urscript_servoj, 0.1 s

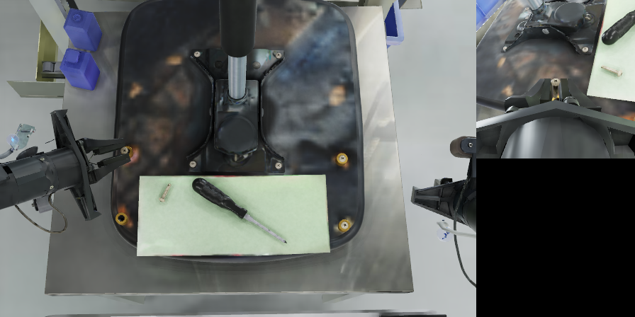R joints -7 55 -42 2 54 -2, 225 -322 127, 48 -6 -88, 12 99 1, 23. L joints 13 77 -41 -66 59 -47, 291 184 124, 44 -71 -56, -90 -28 -35, 8. Camera 27 3 919, 30 0 -95, -2 -100 0
servoj([-0.1231, 0.9565, -0.7414, 0.0343, 0.9386, -0.0371]) # right
rq_move(185) # right
servoj([0.2230, 1.3416, -0.7159, -1.1542, 1.0258, -0.8147]) # left
rq_move(233) # left

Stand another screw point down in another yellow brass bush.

rq_move(182) # right
servoj([0.2494, 1.3571, -0.6921, -1.2718, 1.0566, -0.9306]) # left
rq_move(243) # left
